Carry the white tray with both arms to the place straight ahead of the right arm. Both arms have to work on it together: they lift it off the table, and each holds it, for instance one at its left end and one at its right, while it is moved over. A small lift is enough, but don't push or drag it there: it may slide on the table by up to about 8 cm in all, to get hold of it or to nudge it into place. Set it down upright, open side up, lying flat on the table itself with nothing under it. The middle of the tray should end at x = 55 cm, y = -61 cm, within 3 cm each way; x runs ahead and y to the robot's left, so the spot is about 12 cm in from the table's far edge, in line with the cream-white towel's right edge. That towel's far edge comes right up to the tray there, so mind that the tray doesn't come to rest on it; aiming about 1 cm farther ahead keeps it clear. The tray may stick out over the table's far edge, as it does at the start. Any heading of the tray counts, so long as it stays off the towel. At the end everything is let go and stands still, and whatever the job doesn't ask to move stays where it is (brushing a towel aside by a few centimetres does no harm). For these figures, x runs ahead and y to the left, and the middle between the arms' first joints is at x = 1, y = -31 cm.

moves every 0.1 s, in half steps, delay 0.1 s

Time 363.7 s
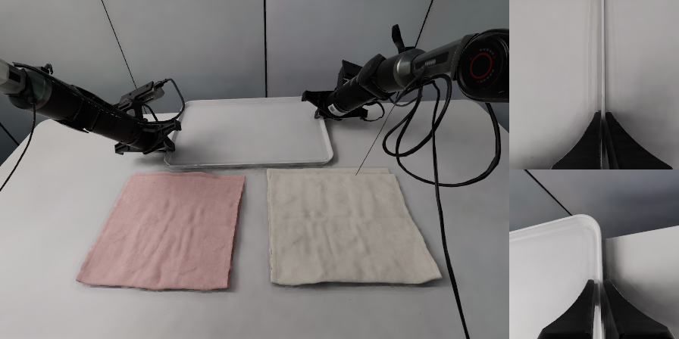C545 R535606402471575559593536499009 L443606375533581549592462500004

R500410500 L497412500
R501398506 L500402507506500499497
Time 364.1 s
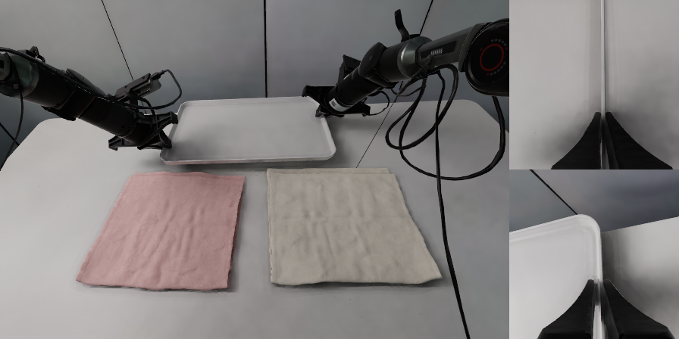C545 R535602399472579555593536497009 L443600372533583544592462502004

R501424518512500501492 L500438520510500500497
R501442516510500500492 L500454517510500500497
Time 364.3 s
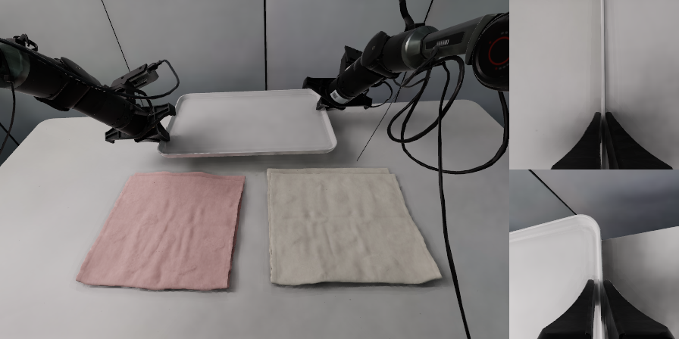C545 R535598400472578555593536497009 L443596373533583545592462502004

R501446516510500500492 L501458516510500500497
R501446516510500500492 L501460516510500500497
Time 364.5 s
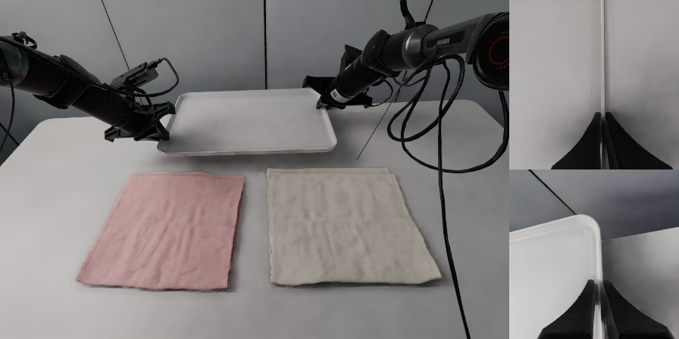C545 R535598400472578555593536497009 L443596373533583545592462502004

R501446516510500500492 L501460516510500500497
R501446516512500501492 L500460517510500500497
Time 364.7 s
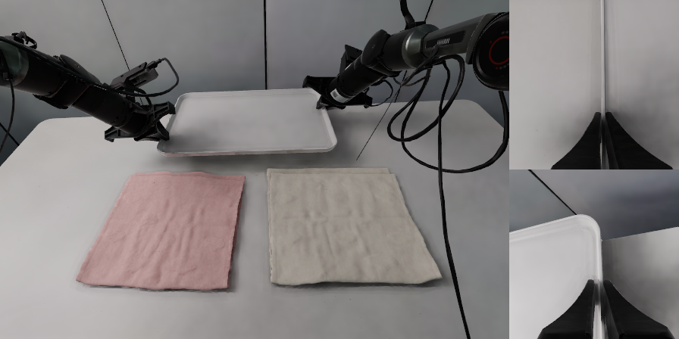C545 R535598400472578555593536497009 L443596373533583545592462502004

R501446516512500501492 L500460517510500500497
R501446516512500501492 L500460517510500500497
R502446517511500498492 L500460517510500500497
R502446517511500498492 L500460517510500500497
R501446516512500501492 L501460516510500500497
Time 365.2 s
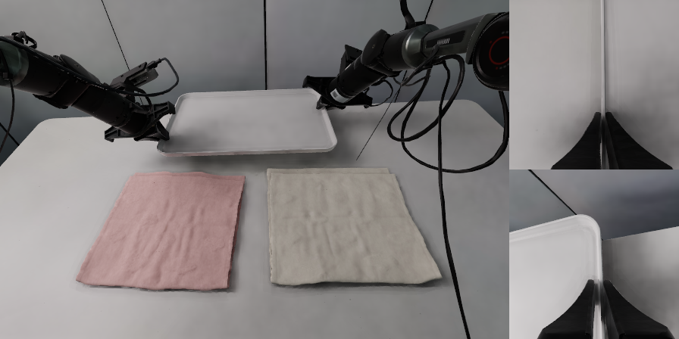C545 R535598400472579555593536497009 L443596373533583544592462502004

R501446518512500501492 L500460517510500500497
R501446518513500500492 L500460517511500498497
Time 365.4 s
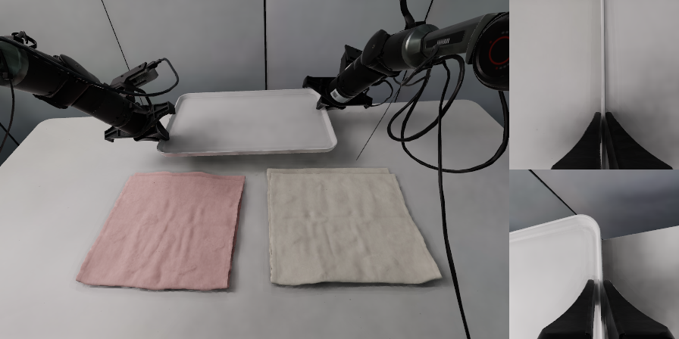C545 R535598400472579555593536497009 L443596373533583544592462502004

R502446517513500500492 L500460517511500498497
R502446517513500500492 L500460517512500501497
R501446518513500500492 L500460517512500501497
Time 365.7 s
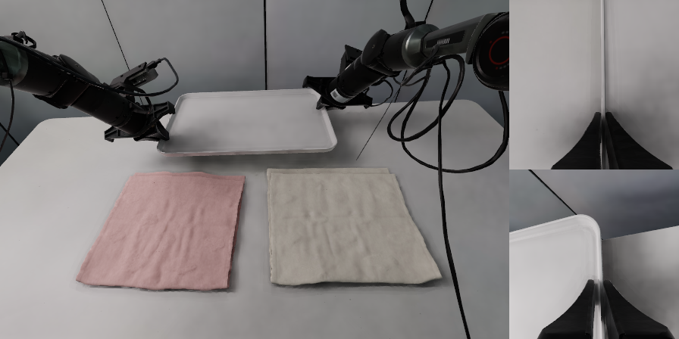C545 R535598400472579555593536497009 L443596373534583544592462502004

R501446518513500500493 L500460517510500500497
R501446518513500500492 L500460517510500500497
R501446518513500500492 L500460517510500500497
R502446517513500500492 L500460517512500501497
R501448516512500501492 L500460517512500501497
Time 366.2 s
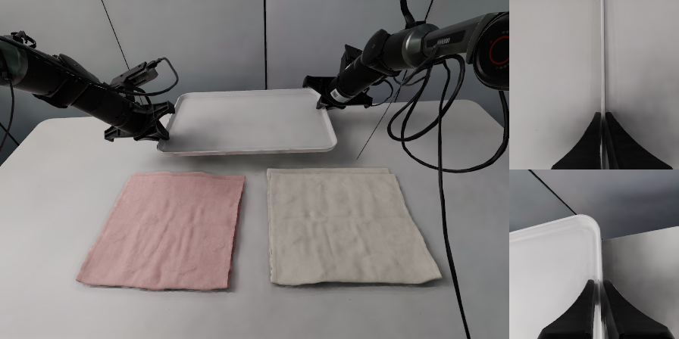C545 R535597400472578556593536497009 L443595373534583545592462502004

R499458514510500500492 L501468516510500500497
R500468513507500500492 L500476513507500500497
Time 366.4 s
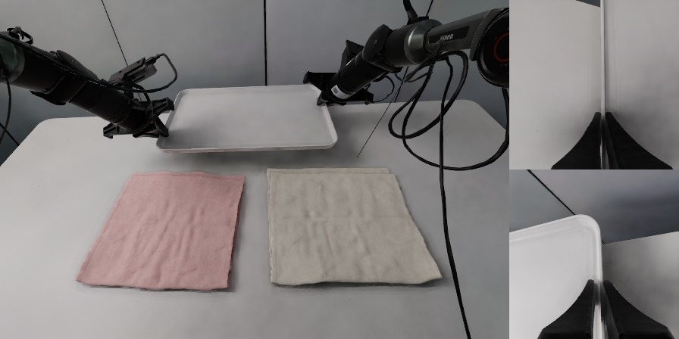C545 R535595400472578556593536497009 L443594373534582546592461501004

R502472511507500500492 L500478510507500500497
R500472510507500500492 L500480510507500500497
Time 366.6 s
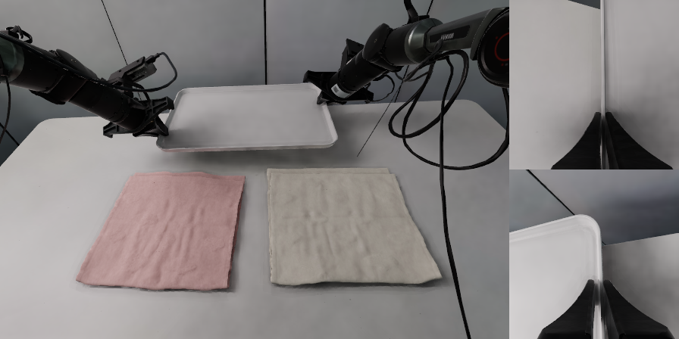C545 R535595401472577557593536497009 L443593374534582546592461501004

R500474510506500499492 L500480510507500500497
R500474510506500499493 L500480510507500500497
R518474509507500500492 L518480509507500500497
R537476507507500500492 L536480509506500502497
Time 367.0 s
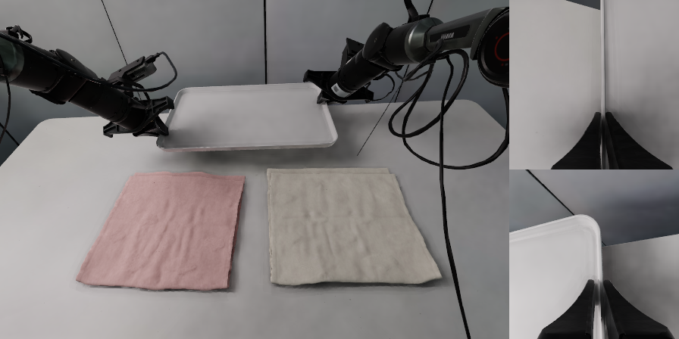C545 R535594401472577557593536497009 L443593374534582546592461501004

R565476506506500499493 L564480510507500500497
R582478504 L584480510507502500497
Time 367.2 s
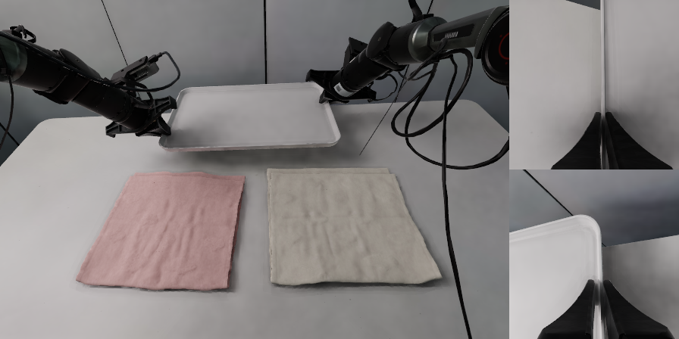C545 R539594401471577557593536498009 L446593374534582546592461501004

R575478503 L577482510506502502497
R577484500 L580486510
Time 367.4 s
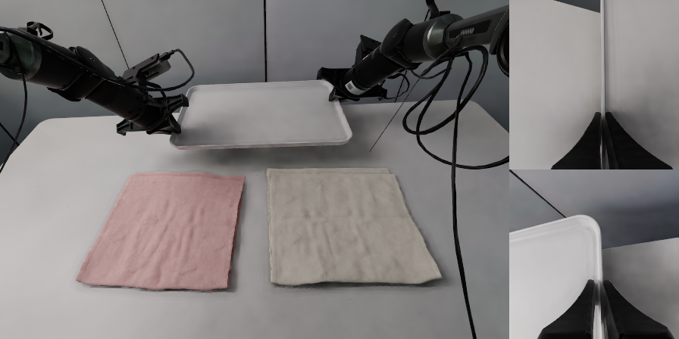C545 R544593401472576558593536498009 L452592374534582547592461501004

R583486499 L582488506
R590486500 L588490508
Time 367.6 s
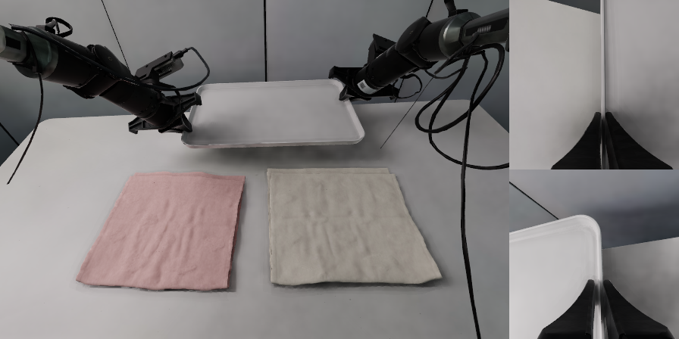C545 R550593401472577558593536498009 L458592374534582547592462501004

R564484500 L567490507
R564482500 L568492508
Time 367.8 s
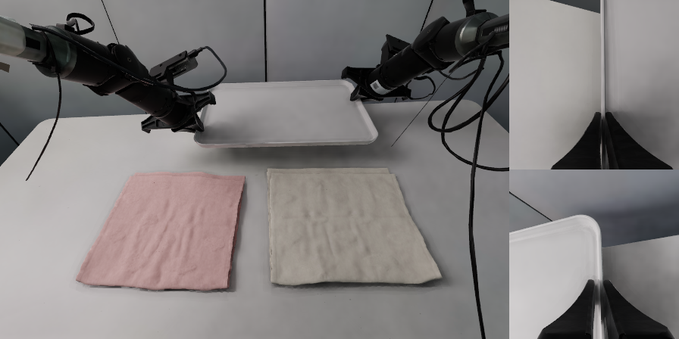C545 R557593401471577558593537497009 L465592374534582546592462501004

R573480502 L570492510507502500497
R584480500506502499493 L583490512506502499497
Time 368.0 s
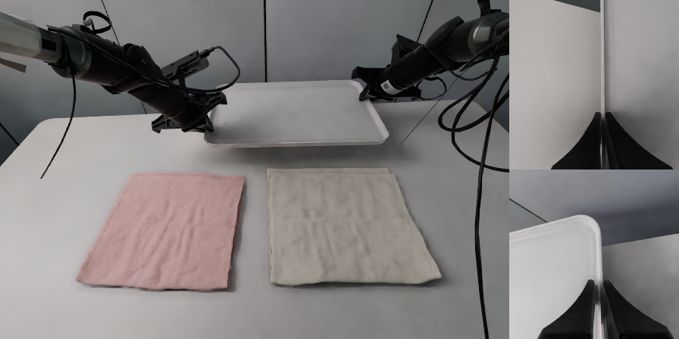C545 R562593401472577558593537497009 L469592374533582546593462501004

R562480501 L566492509
R562482501 L567490507
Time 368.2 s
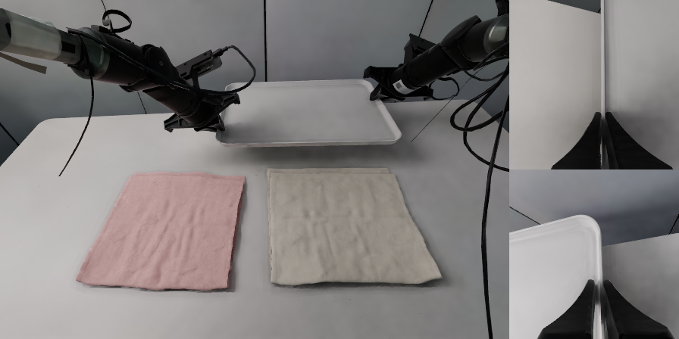C545 R569593400472576558593536497009 L476592374534582546592462500004

R569482504 L571490508
R584480505 L583490509
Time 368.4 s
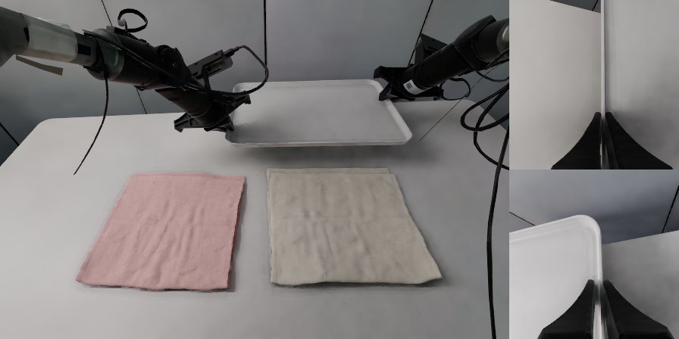C545 R574593400473576559593536496009 L481592375534582546592462499004

R560486502 L564494505
R560490500 L566496502502502501497
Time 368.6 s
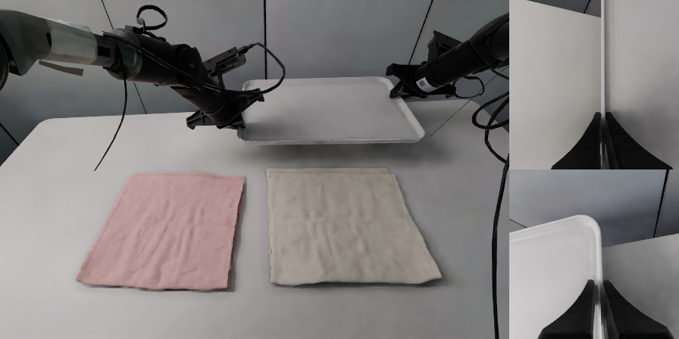C545 R582592400473576559593536496009 L489592375534581547592462499004

R567490500 L570496502
R579488501 L578494506
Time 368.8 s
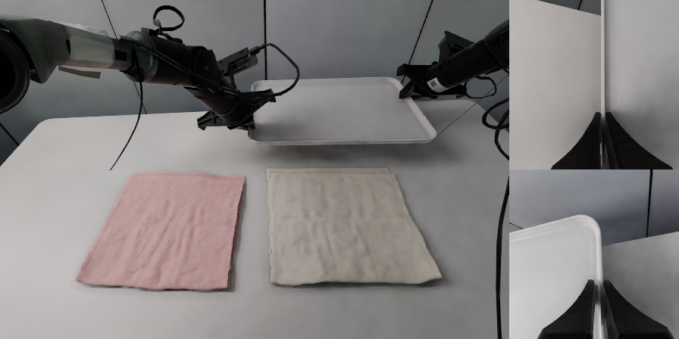C545 R586593400473576559593536496009 L493592375534581547593462499004

R557486500 L562496501
R558488498502498501493 L564498500
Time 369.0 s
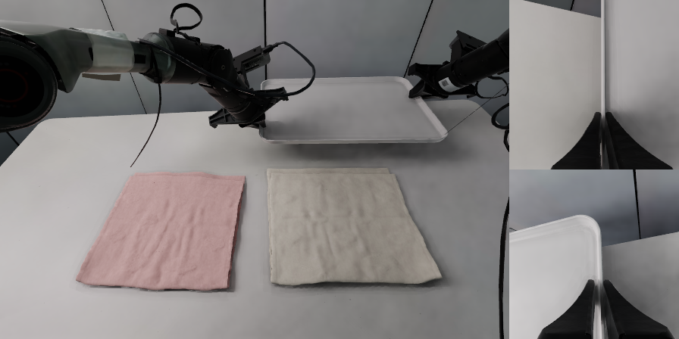C545 R594592400473576560593537496009 L501592375534581547592462498004

R568490498 L569500501
R580492500 L579500504
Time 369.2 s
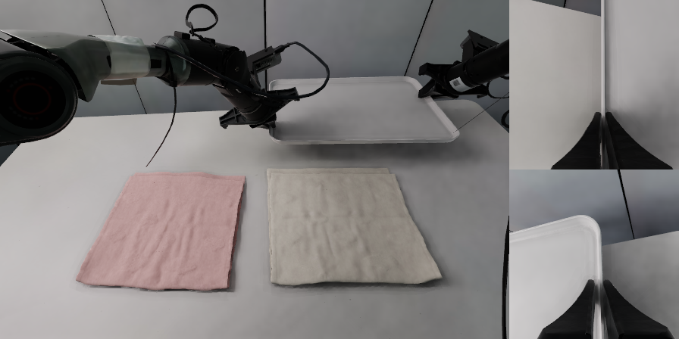C545 R597592400473575560593537496009 L504592376534581547593462498004

R560492497 L561500498
R554510495 L557520497
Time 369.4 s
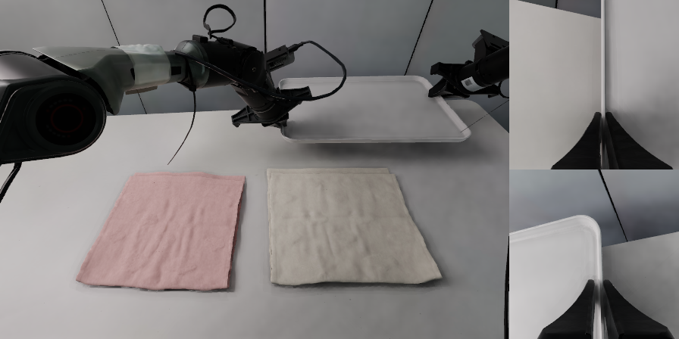C545 R604593400473575560593537495009 L511592376534581547593462498004

R552528497 L553538499
R538524499 L538532503503502502497
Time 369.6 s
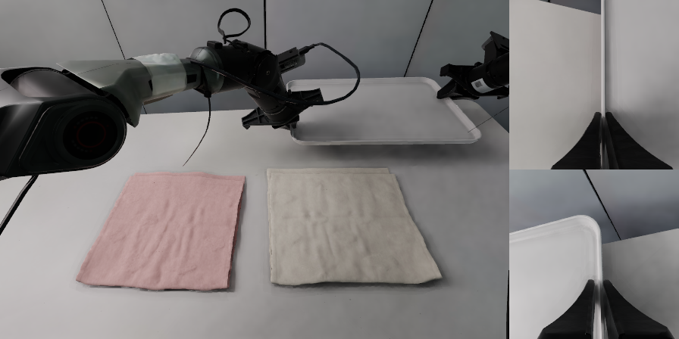C545 R608594400473575560593537495009 L515594376534581547592462498004

R524532498 L523540499
R510534500 L510544503
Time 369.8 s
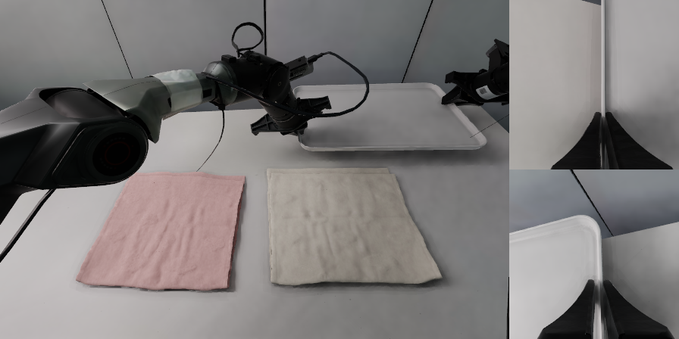C545 R612600399473576559593536495009 L519599375534582546592462499004

R504518505 L504528508
R502518504 L503528510
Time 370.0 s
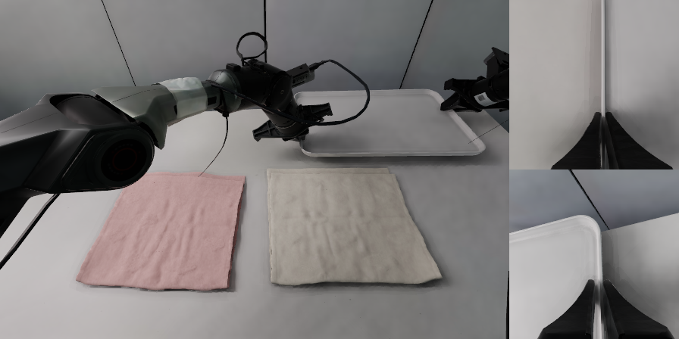C545 R613603399473576559593537495009 L519602375534582546593462499004

R501516506 L500528510
R499508504 L500522510
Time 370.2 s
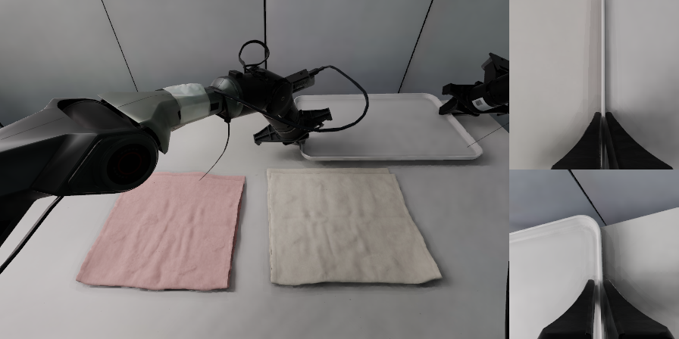C545 R613605399473576559593537495009 L520604375534582546593462499004

R499512502 L498524506
R498512499 L498526503
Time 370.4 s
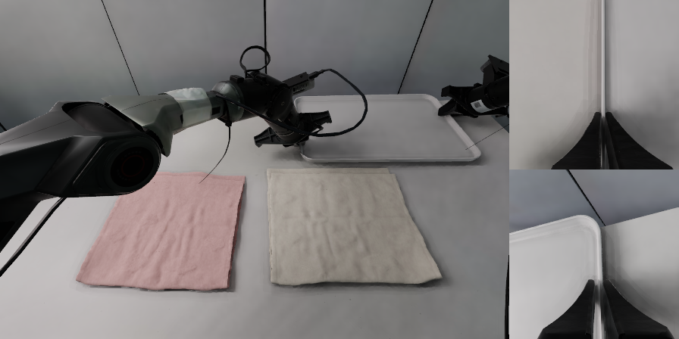C545 R613606400473575560593537495009 L520605376534581547592462498004

R497518498 L497528500
R498518496 L497528498
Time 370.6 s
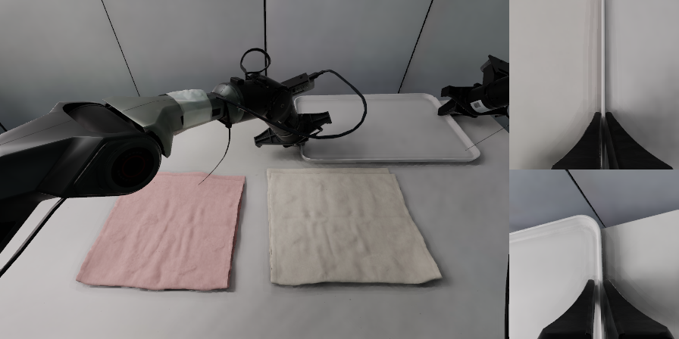C545 R613606400473575561593537496009 L520606376535581548592462497004

R498520493 L496530495
R497524490 L496534492
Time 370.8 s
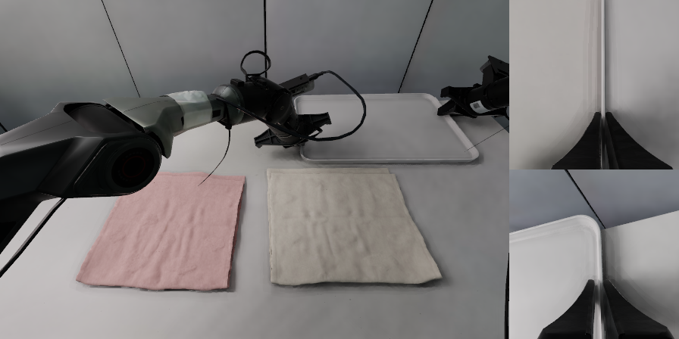C545 R613606400473574561593537496009 L520606376535580548592462497004

R497528490 L496540492
R497530490 L497544490
